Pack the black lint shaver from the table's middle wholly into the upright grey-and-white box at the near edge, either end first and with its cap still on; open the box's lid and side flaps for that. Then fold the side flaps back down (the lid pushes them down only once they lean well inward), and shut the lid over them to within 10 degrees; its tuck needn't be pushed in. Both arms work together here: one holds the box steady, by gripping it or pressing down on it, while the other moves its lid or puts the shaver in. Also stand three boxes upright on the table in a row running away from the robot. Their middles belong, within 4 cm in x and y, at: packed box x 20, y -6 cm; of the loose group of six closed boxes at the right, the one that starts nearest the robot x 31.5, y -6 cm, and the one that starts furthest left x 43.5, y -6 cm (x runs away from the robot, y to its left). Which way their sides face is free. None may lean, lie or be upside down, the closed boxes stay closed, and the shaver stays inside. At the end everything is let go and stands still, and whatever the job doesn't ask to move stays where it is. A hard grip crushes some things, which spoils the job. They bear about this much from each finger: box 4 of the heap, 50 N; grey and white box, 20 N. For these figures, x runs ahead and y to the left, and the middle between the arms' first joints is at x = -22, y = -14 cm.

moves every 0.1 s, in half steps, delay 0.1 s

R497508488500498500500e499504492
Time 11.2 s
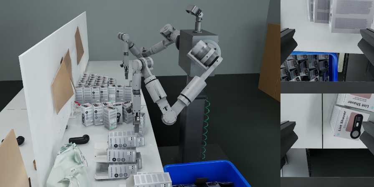C520 R473669817500600502491498600075e510634852 L496668578498600499489501599076e538637554

R488522455501492506500e497514472 L504502504
R482544412503484510500e495528443 L502502504
R482558370504474516500e496538417
R486560334504466522500e498542399
R493554304500460526500e503542386
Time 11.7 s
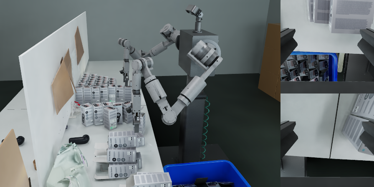C520 R471680797492600505478493597075e510640840 L496668578498600499489501599076e538637554

R504540287497456532500e507536380
R517522283495456534500e511528383
R530504290493456533500e514520391
R538488315491460531500e515512407
R536482355490468525500e515508431
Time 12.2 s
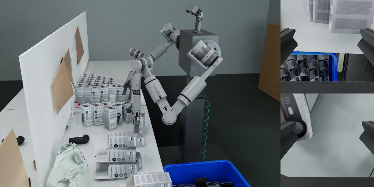C520 R475689745465594495446485583075e512648813 L496668578498600499489501599076e538637554

R525484410493480515500e508504459
R510488463495490506500e502500482
R499490488
R496494496
R496494496
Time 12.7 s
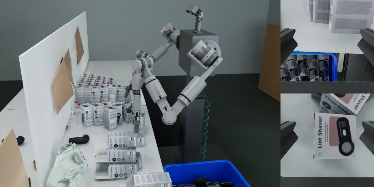C520 R480687730458590486438483576075e514649804 L496668578498600499489501599076e538637554

R498494496
R498496496
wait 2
R500502502
R497506506
R497508506500500502500
R498508504
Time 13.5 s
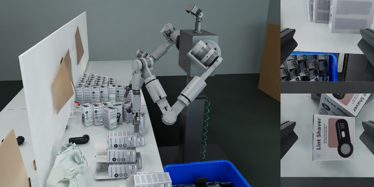C520 R479687730458589485437483576075e514649805 L496668578498600499489501599076e538637554

R500506504
R500506504
R498506504
R498506504
R498504504
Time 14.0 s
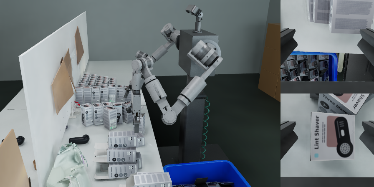C520 R479688731457589485438483576075e515650807 L496668578498600499489501599076e538637554

R500504504
hold
R500502502500500502500
R498504502
R498504502
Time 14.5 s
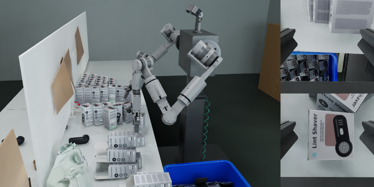C520 R479689732457589485438482576075e515650808 L496668578498600499489501599076e538637554

R500504502
R500504502
R498504502
R498504502
R500504504
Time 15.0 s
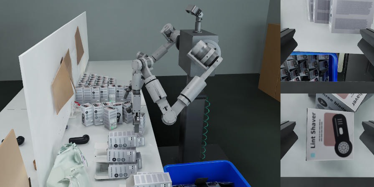C520 R478690732456589485438482576075e516650809 L496668578498600499489501599076e538637554

hold
hold
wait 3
R498504500
R498508502500502502500
R498510502
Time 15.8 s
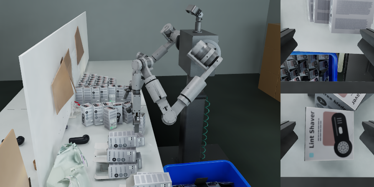C520 R478691732456589485438482576075e516651810 L496668578498600499489501599076e538637554

R498510502
R498510504
R497512506
R495512506
R495512506
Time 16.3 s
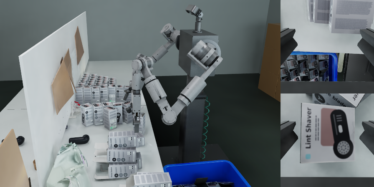C520 R477694733455588485438482576075e517652812 L496668578498600499489501599076e538637554

R498508504
R498506502
R498508502
R498508504
R500508502493500493500
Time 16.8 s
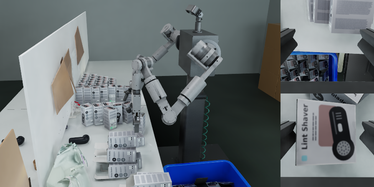C520 R477696734455588485438482577075e518652814 L496668578498600499489501599076e538637554

R502508498485500487500
R500506500491500489500
R502504500491500491500
R502504498489502489500
R502506500491502489500
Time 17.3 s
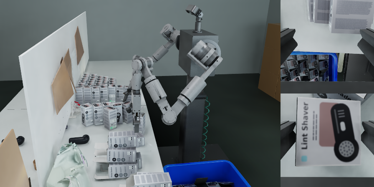C520 R477698734463590477437494578075e519652820 L496668578498600499489501599076e538637554

R500504500495500493500
R500504500
R502506500
R502506500
R500504500
